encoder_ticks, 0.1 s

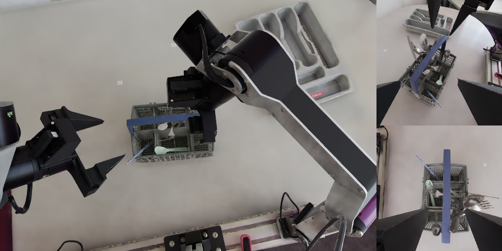R joints 33 108 116 -83 -16 -50, 310 -41 272, 8 35 -93, 99 -10 5, 54. L joints -12 76 78 -62 36 44, 273 125 293, 28 -65 -70, -92 -40 1, 87. Camera 151 -11 761, 25 -5 -97, -19 -98 0
2428,3272,3373,1108,1868,1484,54,1911,2915,2934,1338,2456,2546,87

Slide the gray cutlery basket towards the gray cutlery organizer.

2448,3296,3333,1146,1880,1510,41,1911,2915,2934,1338,2456,2546,87
